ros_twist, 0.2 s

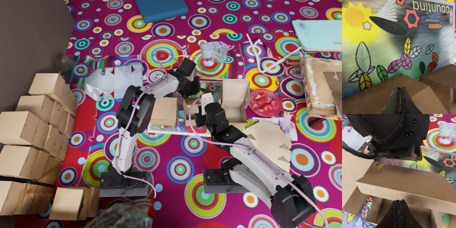R 274 -118 167, 82 23 -53, 27 -96 0, 0. L 408 -122 96, 23 -54 -81, -16 -84 51, 0. Camera -138 8 919, 46 0 -89, -3 -100 -2

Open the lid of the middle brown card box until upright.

right_twist: {linear: {x: -0.003, y: 0.002, z: 0.010}, angular: {x: 0.00, y: 0.00, z: 0.00}}
right_gripper: {position: 0.000}
left_twist: {linear: {x: 0.004, y: 0.006, z: 0.007}, angular: {x: -0.02, y: -0.01, z: 0.01}}
left_gripper: {position: 0.000}
